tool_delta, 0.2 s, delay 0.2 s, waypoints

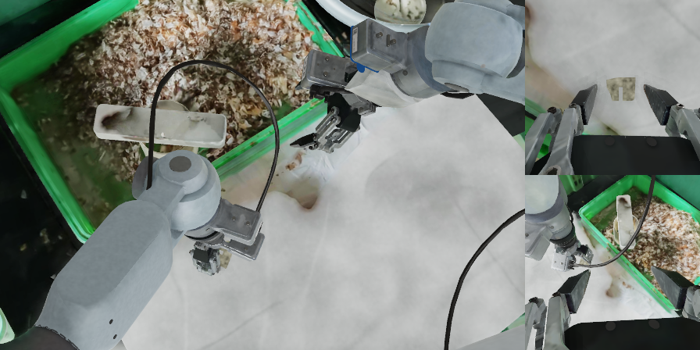R 45 933 374, -58 82 5, 9 0 100, 81. L -60 1188 245, 14 99 -5, -36 0 -93, 63. Camera 1218, 0 95 30, 100 0 0

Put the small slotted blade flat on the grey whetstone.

R500500500500499500501 L488502511500500500499
